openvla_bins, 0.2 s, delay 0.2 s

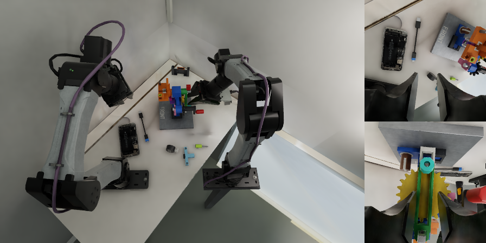R 35 -88 871, -53 41 74, 12 90 -41, 32. L -186 -77 710, 3 -5 100, 87 -49 -5, 28. Camera 837, 1 -47 -88

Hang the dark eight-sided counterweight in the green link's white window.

128 128 128 127 128 129 97 128 128 128 128 128 128 84
